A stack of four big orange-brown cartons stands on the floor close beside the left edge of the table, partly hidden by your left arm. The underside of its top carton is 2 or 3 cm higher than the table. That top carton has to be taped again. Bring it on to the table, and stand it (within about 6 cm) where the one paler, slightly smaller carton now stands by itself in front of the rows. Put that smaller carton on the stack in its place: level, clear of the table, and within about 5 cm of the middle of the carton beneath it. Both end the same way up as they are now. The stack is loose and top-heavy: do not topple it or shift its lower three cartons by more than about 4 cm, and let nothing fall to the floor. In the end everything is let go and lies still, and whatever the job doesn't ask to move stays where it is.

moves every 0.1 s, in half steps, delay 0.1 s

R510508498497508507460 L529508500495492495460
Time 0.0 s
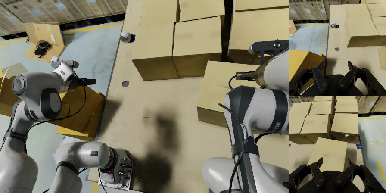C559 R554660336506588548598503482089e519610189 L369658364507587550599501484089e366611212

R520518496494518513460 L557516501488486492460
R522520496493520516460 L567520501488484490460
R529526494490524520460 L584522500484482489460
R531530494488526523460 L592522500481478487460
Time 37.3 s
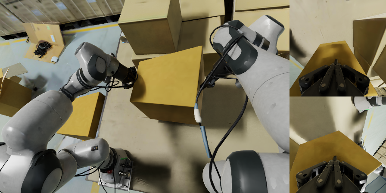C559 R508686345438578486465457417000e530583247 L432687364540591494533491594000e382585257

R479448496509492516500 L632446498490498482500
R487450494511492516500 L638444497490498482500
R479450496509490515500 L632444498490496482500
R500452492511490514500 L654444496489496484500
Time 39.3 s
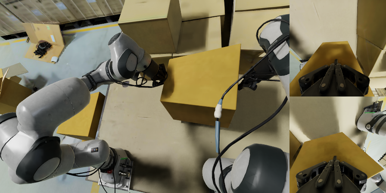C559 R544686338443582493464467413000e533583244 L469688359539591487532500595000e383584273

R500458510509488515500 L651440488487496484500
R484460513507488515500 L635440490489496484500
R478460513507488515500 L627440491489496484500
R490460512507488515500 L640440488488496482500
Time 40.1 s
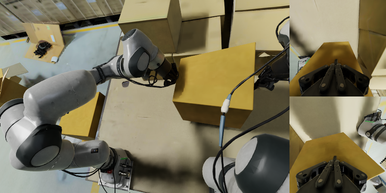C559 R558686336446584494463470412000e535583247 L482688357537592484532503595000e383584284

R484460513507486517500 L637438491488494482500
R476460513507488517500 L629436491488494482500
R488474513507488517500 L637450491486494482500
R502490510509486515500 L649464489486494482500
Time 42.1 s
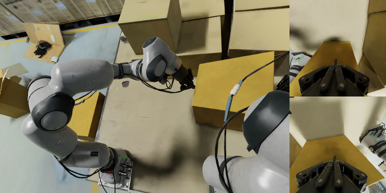C559 R577704331445583494467472410000e541585263 L497705356541589479532508594000e385591307

R516492511508494511500 L490484520497494495500
R516492511508494511500 L489482516497496495500
R516492511508496509500 L487480517497496495500
R516492511508496509500 L485480515497496495500
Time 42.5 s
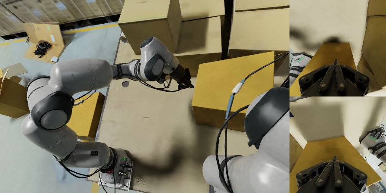C559 R580704330445583494468472410000e542585265 L495706358542588478532508594000e385591308

R509492513508496509500 L488478513497496496500
R505492513508494511500 L493478507497496496500
R499492515508494511500 L499476504497496496500
R499494515506494509500 L501476504497496496500
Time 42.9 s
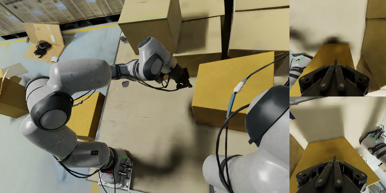C559 R582704329445583494468472410000e542585265 L493706359542588478532508594000e384591307

R497494515508496509500 L501476504497496496500
R497492515508496509500 L501478506497496496500
R499494515506496509500 L501480504
R500496510503496505500 L498486502
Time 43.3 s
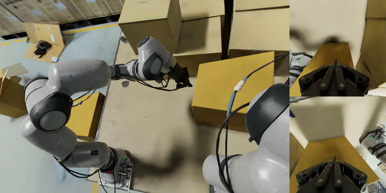C559 R581703330443582495469473409000e543586266 L494704359544587479531508595000e384591306

R501500506 L500492500
R499502504
hold
hold
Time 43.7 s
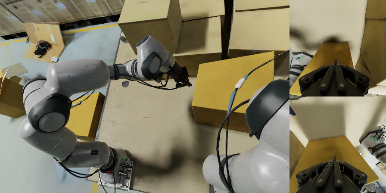C559 R582703331441581495471473408000e543586269 L493703359544587479530508595000e383590305

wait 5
L504500501
hold
hold
hold
hold
R501470506504502501500 L478490514502498498500
R505442513507502503500 L454478527503498495500
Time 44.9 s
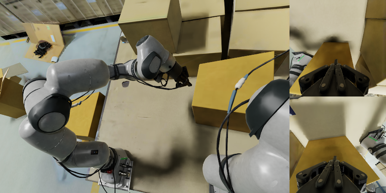C559 R582703332441581495471473408000e543586268 L493703360544587478530508595000e383590305

R508416519509502504500 L430468538507498495500
R507430517507502503500 L435472531508498498500
R507428517507502503500 L426472527510498500500
R506428519507504505500 L421472522513498502500
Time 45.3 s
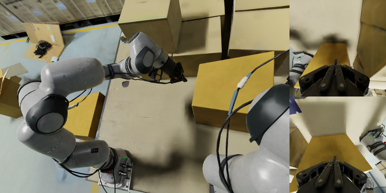C559 R583693334440580498472477407000e543585265 L488699366549585479530506595000e381589303

R507420523507504505500 L409470526514498499500
R506440519505504503500 L422478519513496502500
R502442522503504504500 L417478523513496504500
R495442527503504505500 L413476523513496504500
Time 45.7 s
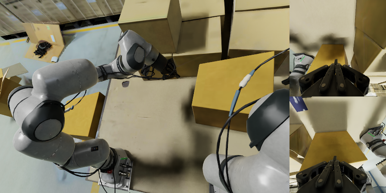C559 R583682337439579502473481406000e542585263 L478694371552584483530501595000e380586296

R491436536505502505500 L404472529513496502500
R494452530 L420478520511496502500
R483460538503502504500 L419478522511496502500
R471464547503504504500 L417476523510496500500
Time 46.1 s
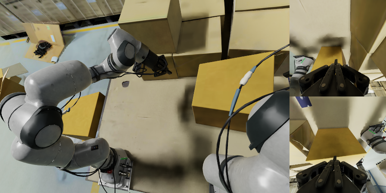C559 R582673341437577505473484405000e542585262 L469689376553584486529497596000e380585290

R460464557503504505500 L408470528510496500500
R468474543 L425478521509496502500
R461478549503502504500 L423478521509496502500
R452482556 L423476521508496500500
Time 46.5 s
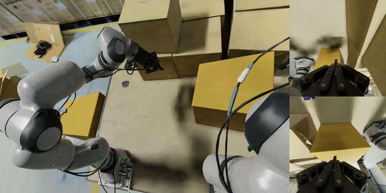C559 R578669347435576507473486405000e541584262 L460685381555583489529494596000e379584287

R442482569503502504500 L416472527508496498500
R456488556 L430478518508496500500
R457490560502504502500 L431476520508496500500
R456492566504504501500 L429472522508496500500
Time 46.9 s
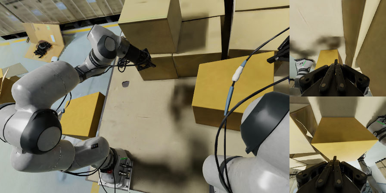C559 R569665355433574508475487404000e540584263 L449681386556582492528490595000e378584285

R450490575506506501500 L422468528508496498500
R463496560 L437474521506498499500
R460496563502504500500 L436470525506498499500
R456494568502504500500 L434468527507498496500
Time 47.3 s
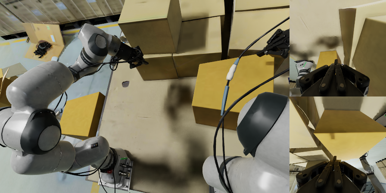C559 R561663363432572510476490404000e539584264 L440678390557582495527487595000e377583283

R450492577504506501500 L425464533507498496500
R464500564 L440472524506496499500
R462502567502504500500 L438470527506496499500
R459500573502504502500 L434468529506498499500
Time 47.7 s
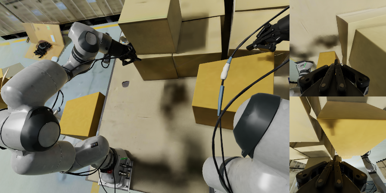C559 R554660370431571512476492403000e538584265 L432674395559580497526484595000e376583284

R454498585502504502500 L425464533508498498500
R467504570 L438472527506498501500
R463506573502504500500 L436474527506498501500
R460504577502506500500 L434474529506500501500
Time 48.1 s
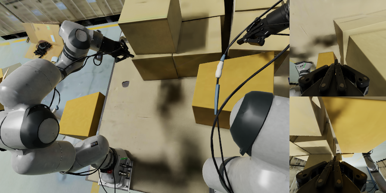C559 R547658378429569513477495403000e537585268 L424669400561579501525480595000e375583284

R452500585504506501500 L425472535506500499500
R465502570 L438480529
R461504573502504500500 L444482536502500502500
R458502578502504502500 L448484545502500502500
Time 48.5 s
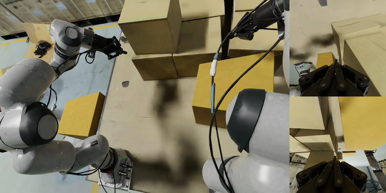C559 R539656386428568515477498403000e536585271 L416664404563578504524476594000e373583285

R450500587 L447480553504500501500
R463506573 L455488542
R462508575500504500500 L460488547502500500500
R459506582502506502500 L466488554502502500500
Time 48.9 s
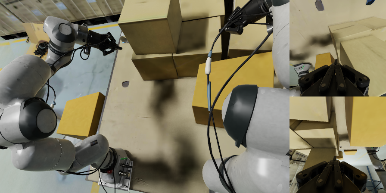C559 R531654395427566516478499403000e535587275 L410660411564576506523473593000e370584289

R450504589504506501500 L468484563504502499500
R463508573 L474490552
R458508576502504500500 L481492559502500502500
R455506580502504502500 L487490566502500502500
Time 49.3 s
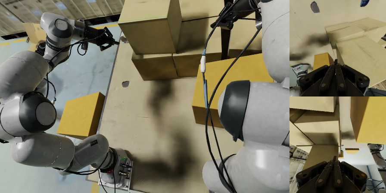C559 R524652403426564518478502403000e534588280 L407657418566575508523470592000e368585295

R449504592503504504500 L490486575504500501500
R462508575 L494492560
R459510580500504500500 L505494568502500502500
R456510584502506500500 L516496578502498500500
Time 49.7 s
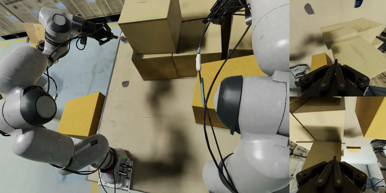C559 R517650410424562519478504402000e534590284 L407654425567573510523466591000e365587300

R445506594504506501500 L524492591
R458510576 L517498576
R454510578502504502500 L519498584500494502500
R453508583 L520496592502494502500
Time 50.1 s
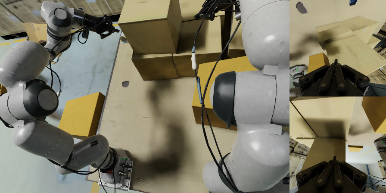C559 R509649420423560521479507403000e532593290 L410651435569571510524464590000e363590309

R448506590502504502500 L523492597504494501500
R458510578 L519496584502494502500
R461512573502504500500 L518500580502492502500
R467514568 L514502573503492504500
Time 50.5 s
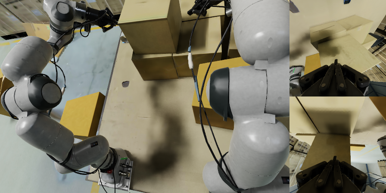C559 R503648427422559521479508402000e531596295 L413649443571570512524461589000e362594316

R470512565500506500500 L514500569503492504500
R473512560500506500500 L512500563501492504500
R476512554500506500500 L511502555501492504500
R479514549 L508504549499492504500
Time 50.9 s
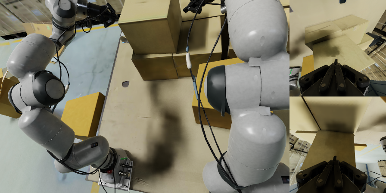C559 R498647432421558522480509403000e531599299 L415647451571569513523459588000e361598322

R480514545 L507506544499492504500
R482514544500506500500 L506506542499492504500
R482514542 L507508537499494504500
R482514542 L507508537499494504500
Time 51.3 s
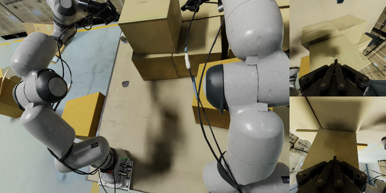C559 R496646435421557522480510403000e530600301 L416647454572568514522458588000e361601325

R485516538500506500500 L506508529499494504500
R488516533500506498500 L503510524497494505500
R491518528498506498500 L502510520497492505500
R493516526498506498500 L501510516497492505500
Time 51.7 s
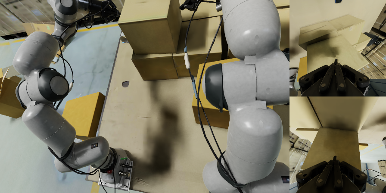C559 R495646437421557522480511403000e530601303 L417646456572568515522458588000e361602327

R495516525498506498500 L501512514497494507500
R495516525498506498500 L501512514497494507500
R494516522 L501510514497494505500
R495512515 L500506512
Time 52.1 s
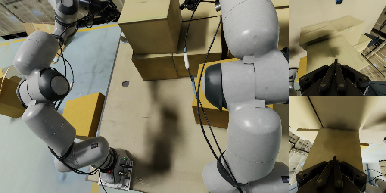C559 R495647438421557523478510403000e530602303 L417647457571569514522459589000e361602327

R500506508 L498504511
R505500503 L497502507
R506496499 L496502503
R504496497
